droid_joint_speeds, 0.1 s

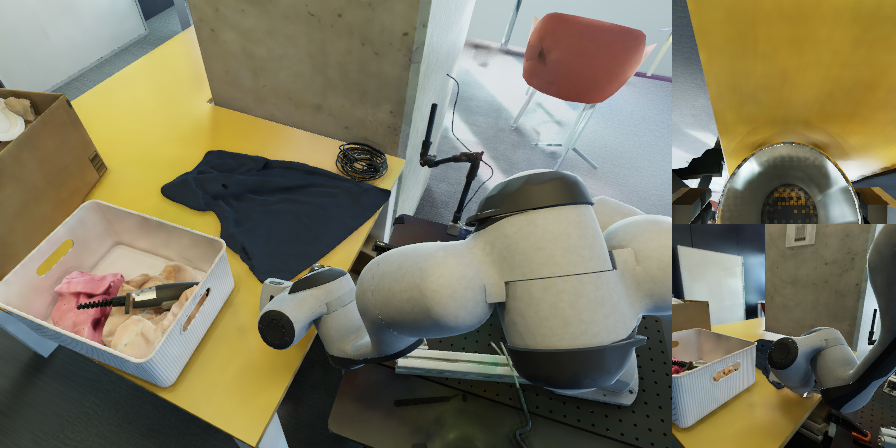R joints 59 50 -41 -119 -21 143 -9, 539 61 22, 9 -71 -70, 99 13 -1, 76. Camera 312 503 841, 24 -60 -76, -93 -37 0

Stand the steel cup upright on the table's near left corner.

[-0.02, -0.03, 0.02, 0.01, 0.01, -0.03, -0.02, 0.00]
